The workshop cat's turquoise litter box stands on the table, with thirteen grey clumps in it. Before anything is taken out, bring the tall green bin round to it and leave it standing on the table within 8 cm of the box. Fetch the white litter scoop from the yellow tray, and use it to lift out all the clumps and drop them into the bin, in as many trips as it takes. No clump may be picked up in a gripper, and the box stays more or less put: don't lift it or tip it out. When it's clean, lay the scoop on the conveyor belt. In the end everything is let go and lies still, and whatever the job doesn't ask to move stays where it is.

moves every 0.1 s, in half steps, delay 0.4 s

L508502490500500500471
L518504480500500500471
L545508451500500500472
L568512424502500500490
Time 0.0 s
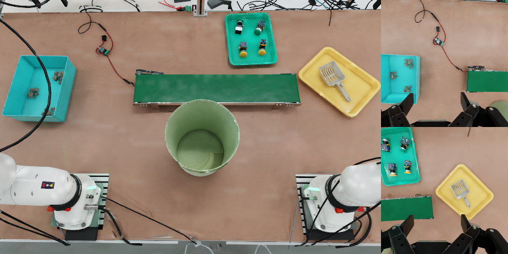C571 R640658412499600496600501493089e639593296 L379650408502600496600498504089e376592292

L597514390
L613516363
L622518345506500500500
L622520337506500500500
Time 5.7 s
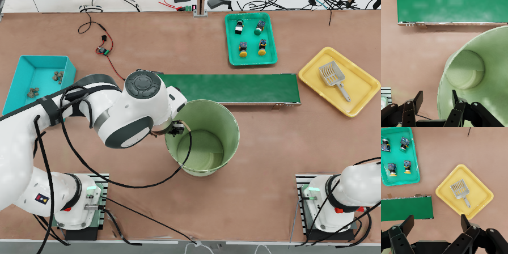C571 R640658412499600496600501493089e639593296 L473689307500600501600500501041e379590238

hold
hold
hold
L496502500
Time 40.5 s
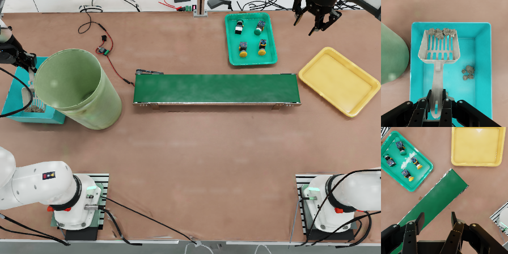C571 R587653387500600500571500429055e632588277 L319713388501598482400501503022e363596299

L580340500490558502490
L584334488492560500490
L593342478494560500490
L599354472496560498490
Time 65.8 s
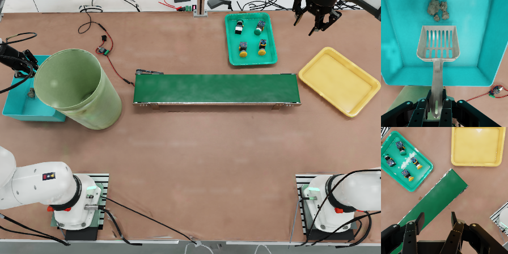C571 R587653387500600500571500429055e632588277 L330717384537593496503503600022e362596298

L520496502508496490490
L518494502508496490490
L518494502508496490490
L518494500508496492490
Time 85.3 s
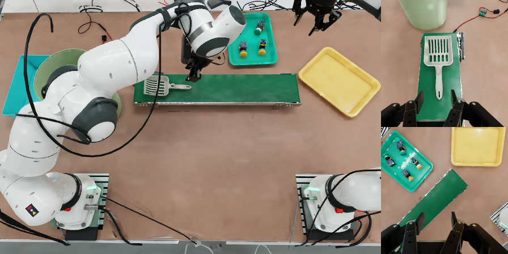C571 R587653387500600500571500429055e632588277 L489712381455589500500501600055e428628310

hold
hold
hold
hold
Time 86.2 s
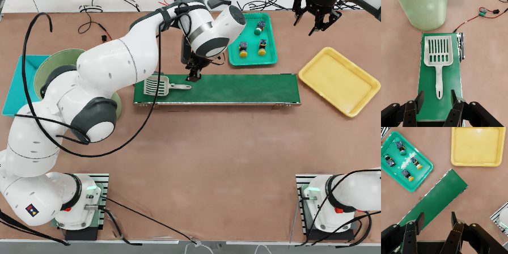C571 R587653387500600500571500429055e632588277 L489712381455589500501500600055e428628310

hold
hold
hold
hold
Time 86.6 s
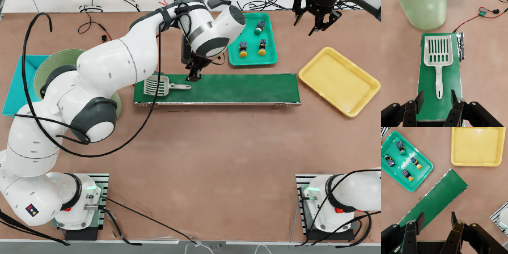C571 R587653387500600500571500429055e632588277 L489712381455589500501500600055e428628310

done
